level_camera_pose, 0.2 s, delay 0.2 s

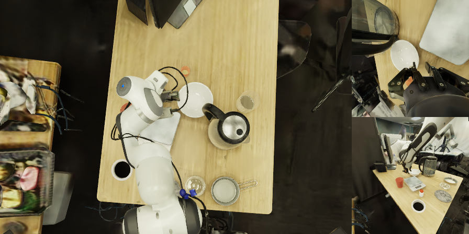R -9 1372 257, 49 87 3, -87 49 -7, 37. Camera 1447, 0 99 13, 100 0 0
R498843314549587503413549493037

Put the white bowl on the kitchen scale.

R501847314549587503413549493037
